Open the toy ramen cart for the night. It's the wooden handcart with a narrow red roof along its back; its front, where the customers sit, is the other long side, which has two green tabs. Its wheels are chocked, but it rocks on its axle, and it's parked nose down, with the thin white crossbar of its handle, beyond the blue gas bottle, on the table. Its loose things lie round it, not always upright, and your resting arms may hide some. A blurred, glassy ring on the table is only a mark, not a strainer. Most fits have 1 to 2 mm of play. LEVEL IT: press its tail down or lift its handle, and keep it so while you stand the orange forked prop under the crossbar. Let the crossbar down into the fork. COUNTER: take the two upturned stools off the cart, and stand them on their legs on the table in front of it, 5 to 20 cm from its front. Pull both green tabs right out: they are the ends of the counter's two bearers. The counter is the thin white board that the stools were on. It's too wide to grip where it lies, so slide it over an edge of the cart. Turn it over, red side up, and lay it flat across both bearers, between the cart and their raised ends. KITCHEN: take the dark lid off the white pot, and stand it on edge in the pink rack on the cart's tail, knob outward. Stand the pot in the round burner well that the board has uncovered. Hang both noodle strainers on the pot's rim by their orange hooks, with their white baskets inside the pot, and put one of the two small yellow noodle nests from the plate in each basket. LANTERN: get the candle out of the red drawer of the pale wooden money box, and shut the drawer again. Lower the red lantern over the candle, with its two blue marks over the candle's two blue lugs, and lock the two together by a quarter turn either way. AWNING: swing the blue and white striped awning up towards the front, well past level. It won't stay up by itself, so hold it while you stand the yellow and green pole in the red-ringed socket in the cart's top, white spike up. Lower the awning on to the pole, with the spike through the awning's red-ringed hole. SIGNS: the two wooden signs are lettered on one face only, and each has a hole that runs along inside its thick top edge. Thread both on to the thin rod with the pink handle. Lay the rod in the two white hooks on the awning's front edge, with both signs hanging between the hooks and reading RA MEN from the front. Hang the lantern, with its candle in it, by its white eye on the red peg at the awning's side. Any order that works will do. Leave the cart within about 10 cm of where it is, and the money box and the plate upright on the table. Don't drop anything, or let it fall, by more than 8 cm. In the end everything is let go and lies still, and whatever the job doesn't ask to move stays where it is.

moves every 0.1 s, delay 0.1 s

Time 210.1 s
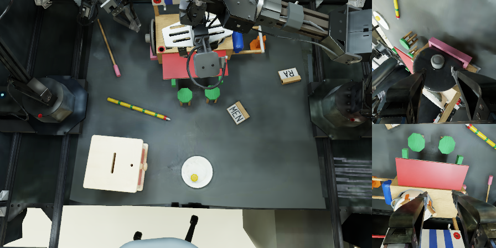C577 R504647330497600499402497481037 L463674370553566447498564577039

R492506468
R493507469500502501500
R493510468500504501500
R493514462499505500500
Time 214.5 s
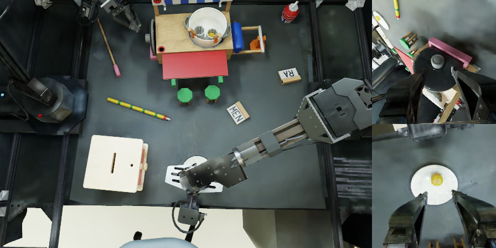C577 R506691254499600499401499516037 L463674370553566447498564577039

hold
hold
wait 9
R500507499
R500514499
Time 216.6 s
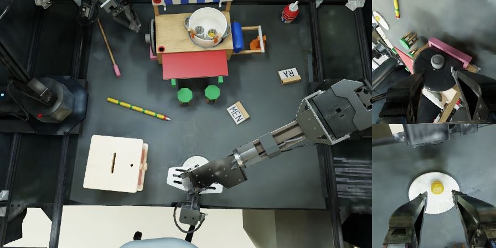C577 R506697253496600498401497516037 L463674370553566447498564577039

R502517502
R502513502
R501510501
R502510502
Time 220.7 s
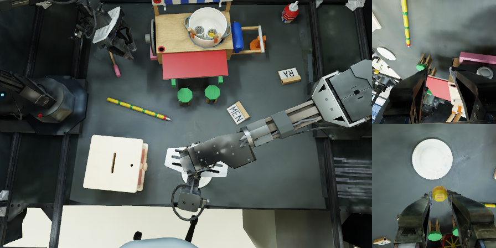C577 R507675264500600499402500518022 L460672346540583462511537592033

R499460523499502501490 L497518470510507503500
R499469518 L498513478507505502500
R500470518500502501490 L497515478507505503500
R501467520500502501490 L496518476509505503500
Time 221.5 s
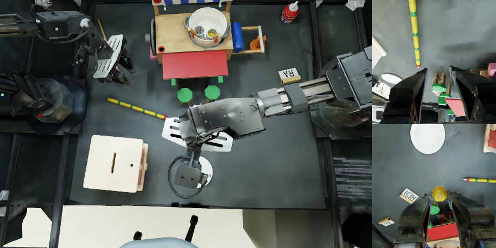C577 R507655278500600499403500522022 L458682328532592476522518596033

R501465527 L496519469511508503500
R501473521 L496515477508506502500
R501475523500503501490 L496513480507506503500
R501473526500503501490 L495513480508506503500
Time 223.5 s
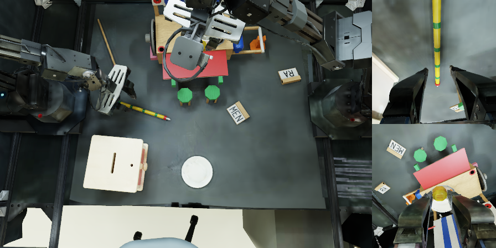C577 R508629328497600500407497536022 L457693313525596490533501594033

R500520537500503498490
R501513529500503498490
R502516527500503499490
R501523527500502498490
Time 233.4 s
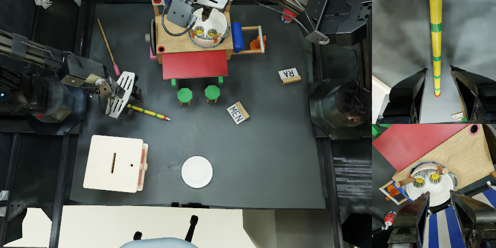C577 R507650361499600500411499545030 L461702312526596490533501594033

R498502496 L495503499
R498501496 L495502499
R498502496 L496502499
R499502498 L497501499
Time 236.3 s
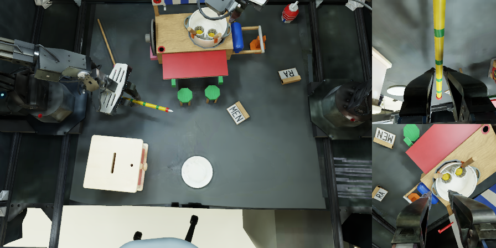C577 R528640355480597484420493560025 L465685313544589492528494596010

R528490507491509510500 L514480506500494485490
R529493508489510511500 L516476507500493483490
R531494515488512513500 L520470509499492480490
R530497519488512514500 L520469510499492479490
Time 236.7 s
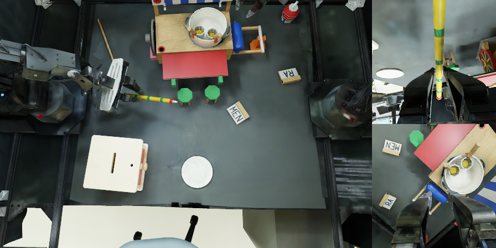C577 R539638358465591476429491569025 L470677315562579496520489597010

R525501521487512514500 L521468512499491479490
R522504522487512514500 L521468515500491479490
R518508525487512514500 L520467516500490479490
R515509527487513514500 L520466517499490479490
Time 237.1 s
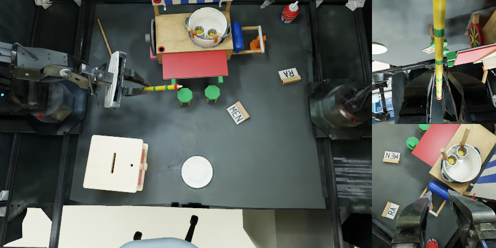C577 R546639365449581470439491579025 L475667318578563501509487599010

R512511529486513514500 L519466518498490479490
R509516531485513514500 L518466517498491480490
R507518532485512514500 L516468518499492480490
R505519531485512514500 L514468519500491480490
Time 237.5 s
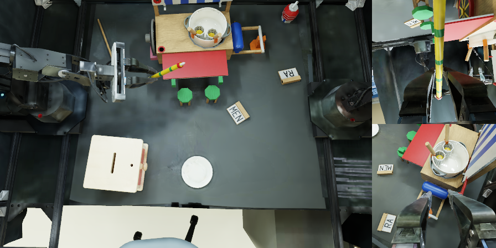C577 R551642375432566468453494588025 L481656323590542509495489599010

R503519530485512514500 L512471521500490481490
R502519530486513514500 L510472522499489481490
R500518527486513514500 L507474524499489481490
R499517525486513514500 L504475526499488481490
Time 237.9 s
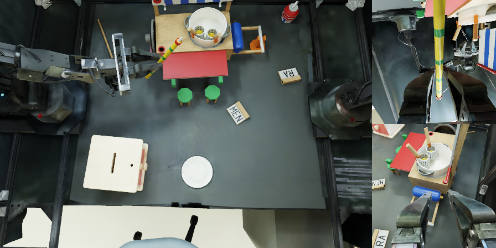C577 R553649386417546470468504595025 L485645330596518521480493598010

R498516521486512514500 L501477527500487482490
R497515519486512514500 L497480528500487482490
R496512513486513514500 L492484528501486482490
R496510509486513514500 L488487529502486483490
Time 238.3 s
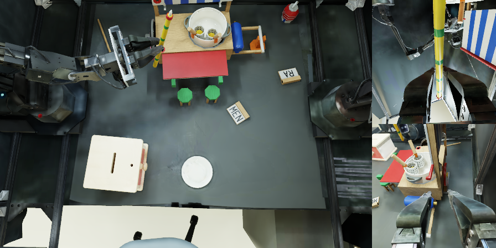C577 R551655392407528477480514597025 L484638339594497535465499594010

R496505501486513514500 L482492528504485484490
R496502496487512514500 L479496526504485486490
R498501496490509510500 L483498519503489490490
R499499494493506507500 L484502513503492494490
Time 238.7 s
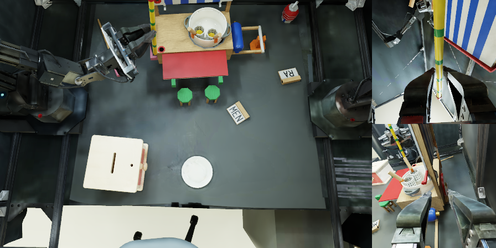C577 R550656391401511487490526596025 L478637347585482549450501587010

R500498492494505506500 L485504510503494496490
R499496490495504506500 L486505508503494497490
R499494490497503505500 L488504507503495497490
R498493491498502504500 L490503506502496497490
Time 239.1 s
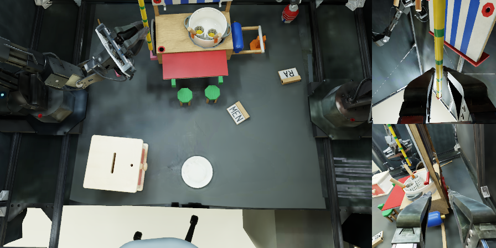C577 R550656389400505492494532594025 L473639350581477554444499583010

R499493492499502504500 L492503505502497498490
R498494492499502504500 L492502505502497498490
R499494492499501503500 L492502505502497498490
R498494492498501503500 L492502505501497498490
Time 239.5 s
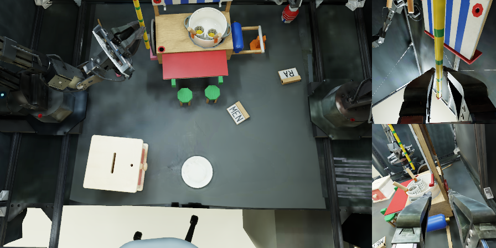C577 R550655387400502495496534594025 L470640351579475556441498581010

R499495494 L494502504501498498490
R499496496 L496500503
R499496497 L498499502
R499497497
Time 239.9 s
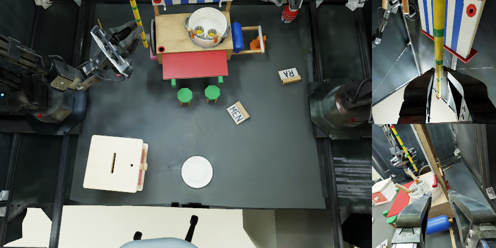C577 R549655386400501496496535593025 L469641351578474557440497580010

R500497497
R500498497
R500498498
R500498499
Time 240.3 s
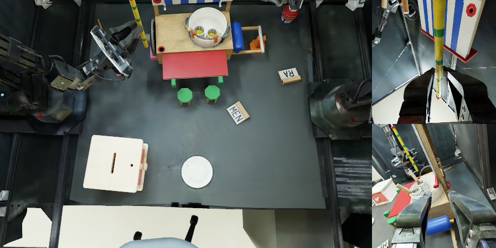C577 R549654386400500495496536593025 L469641351577473557440498580010

hold
hold
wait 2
R487500499
R475500498
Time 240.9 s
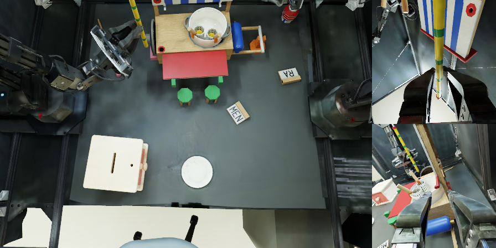C577 R549654386400499496496535593025 L469641352577473557440498580010

R469500497
R472501500
R479502502
R485503504
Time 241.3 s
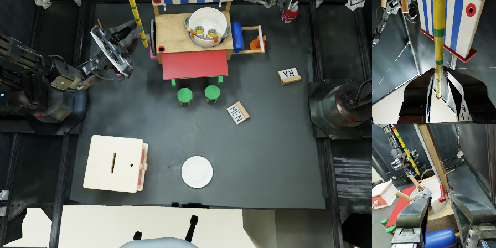C577 R540653384400499495495535594025 L469641352577473557440498580010

R491502500
R496501496
R499500492497501500500
R501499489494501499500
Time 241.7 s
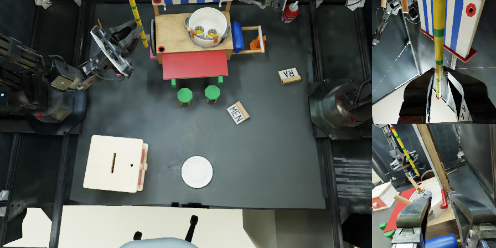C577 R537653382400499495495536593025 L469641352577473557440498580010

R501498485489500499500
R501497482486500499500
R501494478483500498500
R501492476482500498500
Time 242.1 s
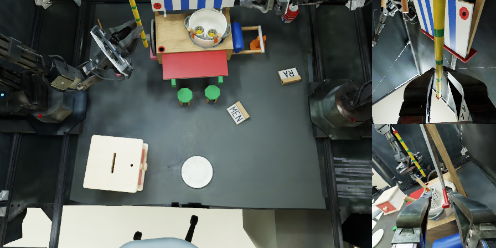C577 R538652376400500496496550586025 L469641352577473557440498580010

R501488475480500498500
R501487474479500498500
R501483475479499498500
R501481477479499498500
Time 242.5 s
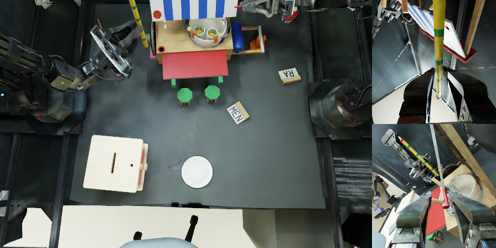C577 R538647367400500496497571570025 L469641352577473557440498580010

R501479480479500498500
R501478482478500498500
R500476485479500498500
R500475487479500498500
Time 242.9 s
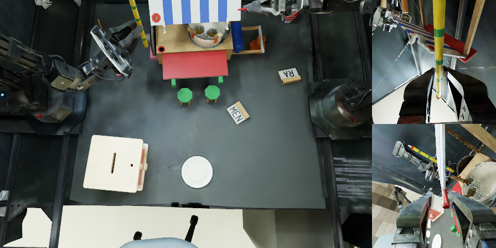C577 R539638361400500496498588547025 L469641352577473557440498580010

R500474490479500497500
R500473493479500497500
R499472497480499497500
R497469500481499498500
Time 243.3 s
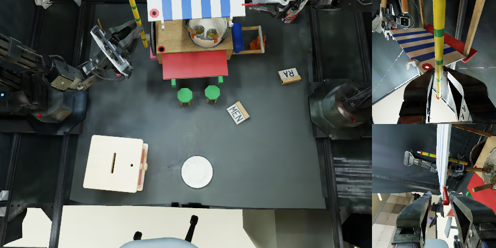C577 R539629357400501496501598519025 L469641352577473557440498580010

R497469505482500498500
R497470507483500498500
R497473510484500499500
R498476512486500499500
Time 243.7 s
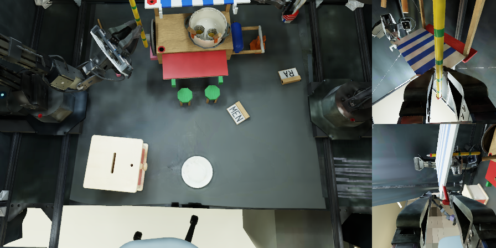C577 R539620358400502495502600497025 L469641352577473557440498580010

R498480513489501499500
R499483513492501499500
R499489511496501500500
R499493509
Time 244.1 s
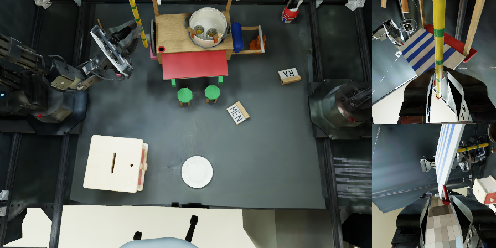C577 R538614360400502494503598482025 L469641352577473557440498580010

R499497508
R499498508
R499498508
R499498508
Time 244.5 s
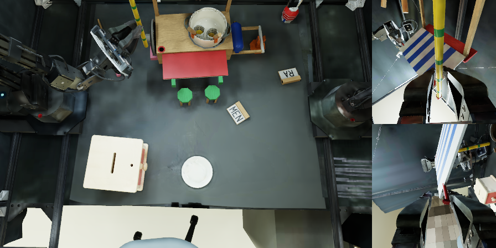C577 R538613360400502494503598482025 L469641352577473557440498580010

R499500507
R500501505
R500501503
hold
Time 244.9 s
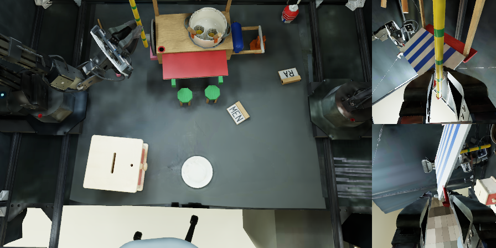C577 R538613361400502494503598482025 L469641352577473557440498580010

hold
hold
R500500501500501500476 L511500502
R500500501500501500476 L521500502499500500490
R500500499500500500489 L519498502
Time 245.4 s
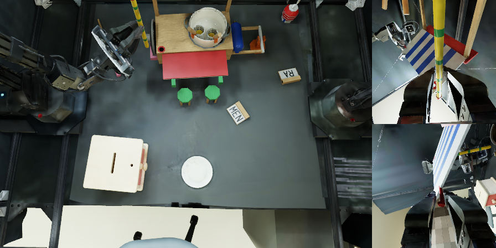C577 R538613362400502495503598482010 L471641352577474558440498580010

R500500498500500500494 L519497501
R500500499500500500494 L519497500
R500500499500500500494 L519497499
L517496499
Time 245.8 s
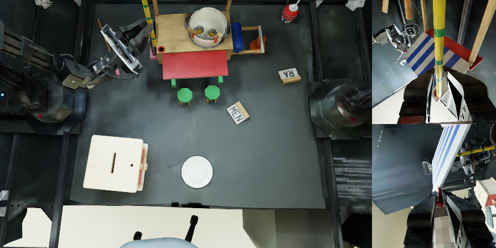C577 R538613362400502495503598482008 L477642353577474559439499579010

L513496498
L508499497
L505502497
L504501497
